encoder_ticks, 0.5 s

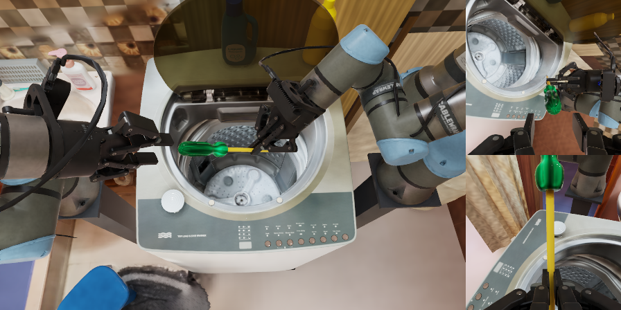R joints 6 -73 -150 -4 104 -14, 23 -42 181, -31 65 -69, 91 42 -1, 8. L joints -179 -43 -132 -53 105 -108, -55 130 362, 30 -64 -71, 30 -64 71, 48. Camera -274 5 824, 40 1 -92, -3 -100 -2
2116,1217,342,2000,3234,1893,8,8,1553,546,1449,3246,819,48

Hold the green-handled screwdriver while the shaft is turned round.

2116,1217,342,2000,3234,1893,0,68,1485,501,1565,3202,926,48
